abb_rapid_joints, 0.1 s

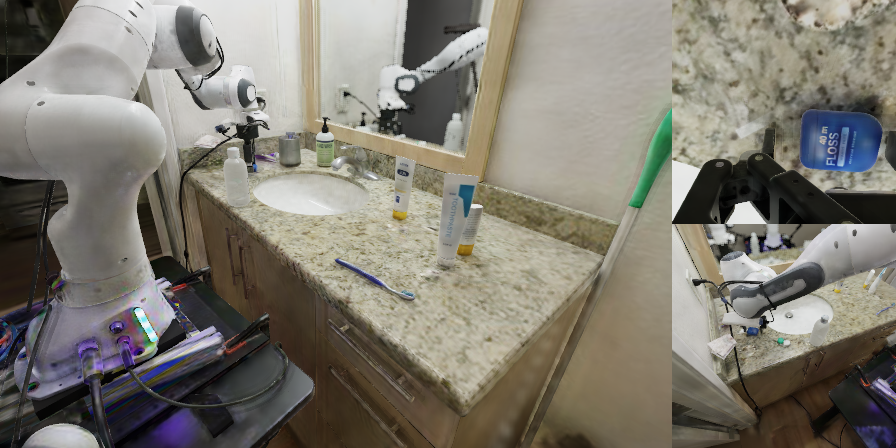R joints 42 52 -4 -70 2 121 76, 581 475 8, -1 -2 -100, 63 77 -2, 81. Camera -77 -568 386, 65 61 -45, 68 -73 1
MoveAbsJ [41.9,52.1,-3.7,-69.8,2.1,120.7,76.1], vmax, fine, tool0;
g_MoveTo 80.5;

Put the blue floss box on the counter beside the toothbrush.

MoveAbsJ [41.5,52.2,-3.2,-70.2,2.2,122.5,74.5], vmax, fine, tool0;
g_MoveTo 76.3;
